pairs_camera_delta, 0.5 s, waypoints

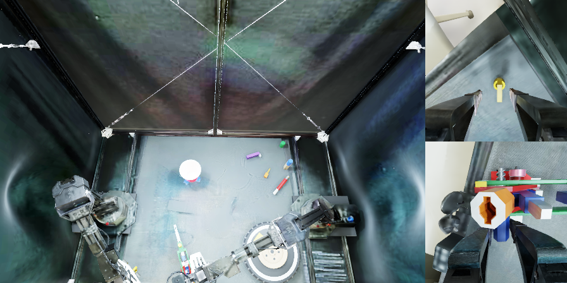R -61 550 1035, -25 50 83, -33 -85 41, 20. L -336 548 1051, -1 45 89, -78 -56 27, 35. Camera 1238, 2 -44 -90

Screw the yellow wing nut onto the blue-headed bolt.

R: position x=+1 y=+0 z=+0 rotation rx=+0.4 ry=-0.4 rz=-0.1 grip=-11 | L: position x=+0 y=+1 z=+17 rotation rx=+0.8 ry=-0.3 rz=+0.4 grip=+2
